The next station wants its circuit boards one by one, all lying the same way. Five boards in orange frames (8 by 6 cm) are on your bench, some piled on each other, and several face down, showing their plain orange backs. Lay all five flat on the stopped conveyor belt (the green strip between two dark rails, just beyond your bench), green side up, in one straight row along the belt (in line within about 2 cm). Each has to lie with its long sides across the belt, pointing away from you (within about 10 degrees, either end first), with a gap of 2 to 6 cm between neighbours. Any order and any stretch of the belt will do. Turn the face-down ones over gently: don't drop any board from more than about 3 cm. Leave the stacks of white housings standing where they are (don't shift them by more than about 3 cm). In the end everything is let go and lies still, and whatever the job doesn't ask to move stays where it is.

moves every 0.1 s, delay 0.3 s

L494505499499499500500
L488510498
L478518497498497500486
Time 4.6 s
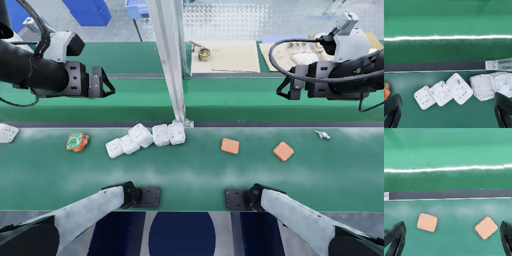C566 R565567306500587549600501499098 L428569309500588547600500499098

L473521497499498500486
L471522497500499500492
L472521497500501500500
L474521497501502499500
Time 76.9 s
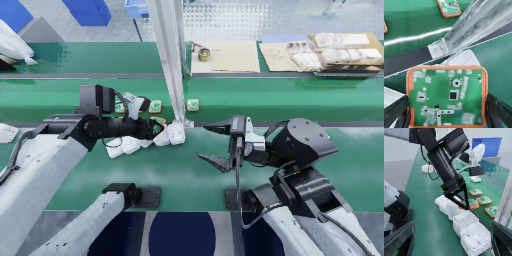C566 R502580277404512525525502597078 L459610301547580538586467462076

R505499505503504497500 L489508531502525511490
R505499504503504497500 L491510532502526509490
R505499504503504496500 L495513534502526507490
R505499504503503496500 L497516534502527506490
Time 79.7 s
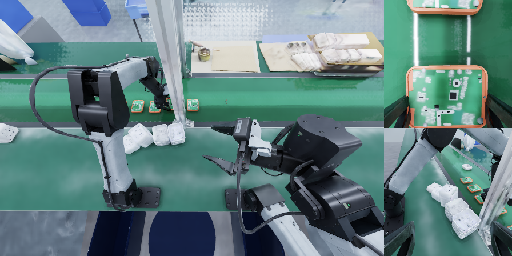C566 R507580276409525532532495595078 L465641350537593499501499400076

L507505498498500495490
L507505498498500495490
L506504497498500495490
L505503497498500496490
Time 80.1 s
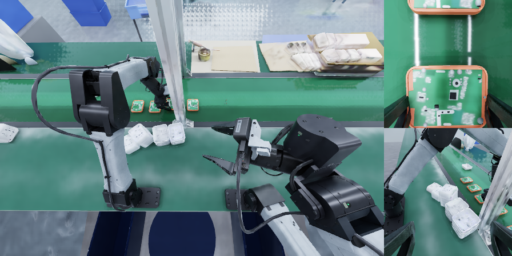C566 R507580276409525532532495595078 L465642350537593500501499400076

L503502498498500497490
L501502498
hold
hold
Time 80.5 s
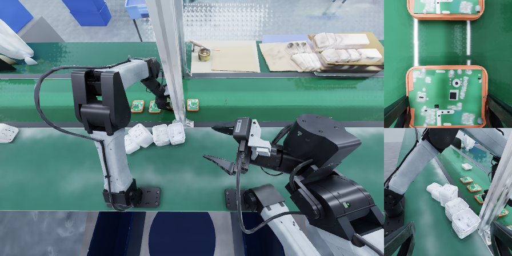C566 R507580276409525532532495595078 L466642350541591499501498400076

hold
hold
hold
L499499500501500500519
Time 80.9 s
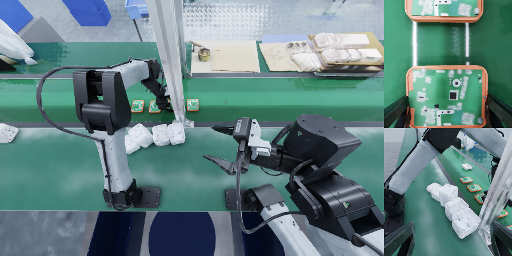C566 R507580276409525532532495595078 L467643350542591498501497400076

L499499501501500500519
L499499499500500500513
L500498499
L499489499
L499480500
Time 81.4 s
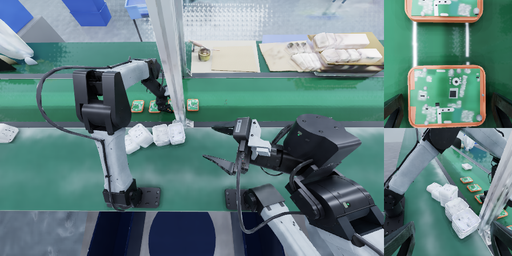C566 R507580276409525532532495595078 L467643350542591498500498400093

L496464502
L494449507504500500500
L491444508505500500500
L487443509506499500500
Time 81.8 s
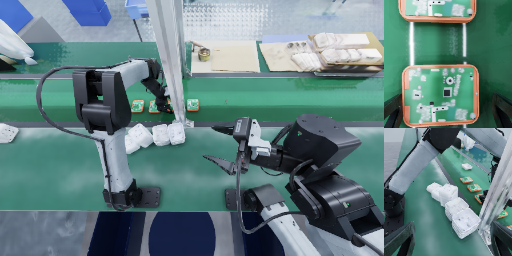C566 R507580276409525532532495595078 L467641348542591495500494400093

L488457509507499500500
L491470508507499500500
L495480504505500500500
L496483503505500500500
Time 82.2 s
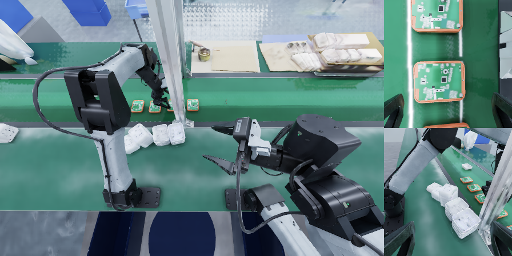C566 R507580276409525532532495595078 L465629349541591493500493400093

L496483504505499500500
L496483504505499500500
L497484503504499500500
L498488503503499500500
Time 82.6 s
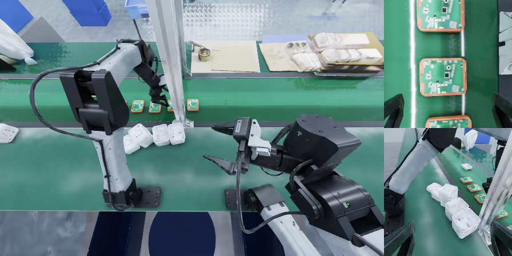C566 R507580276409525532532495595078 L464627349542591494499494400093

L499494502
hold
hold
hold
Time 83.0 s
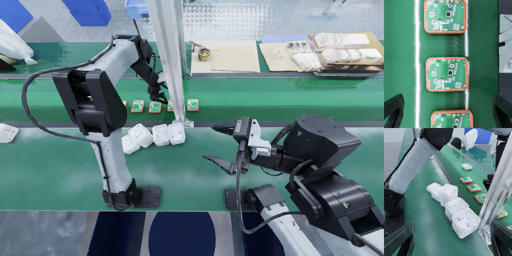C566 R507580276409525532532495595078 L464623350542591498500498400093

hold
hold
hold
hold
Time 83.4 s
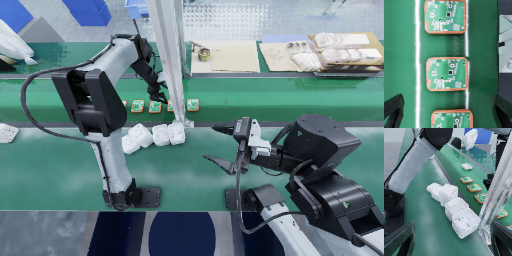C566 R507580276409525532532495595078 L464623350542591498500498400093

hold
hold
hold
hold
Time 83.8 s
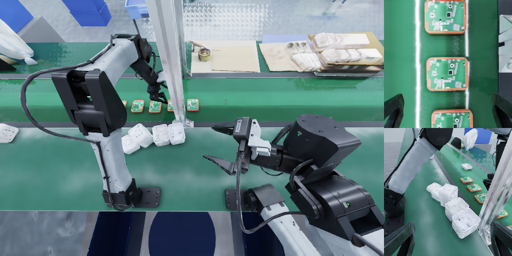C566 R507580276409525532532495595078 L464623350542591499500498400093

hold
hold
hold
hold
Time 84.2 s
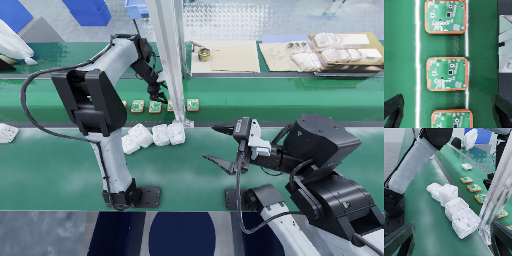C566 R507580276409525532532495595078 L464623350542591499500498400093

done
